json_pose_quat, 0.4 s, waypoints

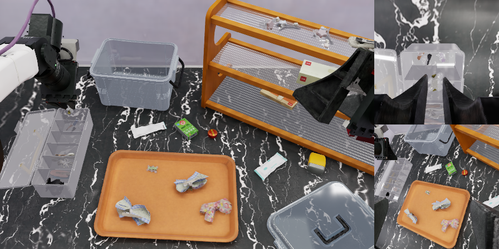R 262 -205 362, 88 43 -21, 28 -82 -49, 92. L 493 289 102, 50 0 -87, -1 -100 -1, 16. Camera -115 -3 734, 65 0 -76, 1 -100 0
{"right": {"position": [0.262, -0.205, 0.362], "rotation": [0.295, -0.779, 0.030, -0.553], "gripper": 0.092}, "left": {"position": [0.493, 0.289, 0.102], "rotation": [0.001, -0.966, 0.007, -0.259], "gripper": 0.016}}

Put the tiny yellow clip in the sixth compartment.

{"right": {"position": [0.261, -0.205, 0.362]}, "left": {"position": [0.505, 0.294, 0.100], "rotation": [-0.006, -0.961, 0.011, -0.276], "gripper": 0.009}}
